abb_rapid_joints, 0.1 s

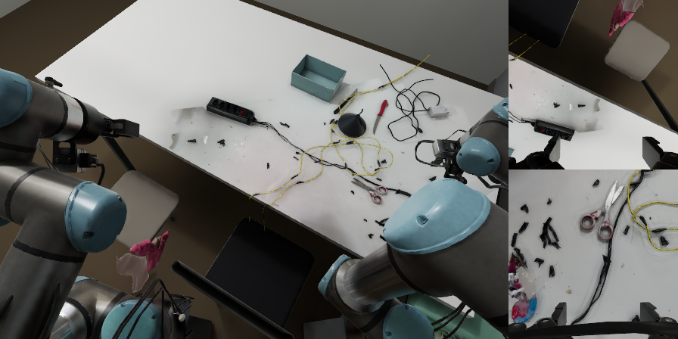R joints 47 -89 114 -116 -90 52, 426 -524 161, 0 0 -100, 100 -10 0, 81. L joints 72 -126 112 -104 -82 -16, 378 355 427, 48 -1 -88, 1 100 -1, 88. Camera 0 49 952, 49 -1 -87, 1 -100 2
T_ROB_R: MoveAbsJ [46.7,-88.6,114.5,-115.5,-89.9,52.2], vmax, fine, tool0;
T_ROB_R: g_MoveTo 80.7;
T_ROB_L: MoveAbsJ [71.8,-125.7,111.8,-103.5,-82.3,-16.0], vmax, fine, tool0;
T_ROB_L: g_MoveTo 87.6;

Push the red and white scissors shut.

T_ROB_R: MoveAbsJ [52.9,-86.6,124.3,-127.4,-89.9,83.7], vmax, fine, tool0;
T_ROB_R: g_MoveTo 87.6;
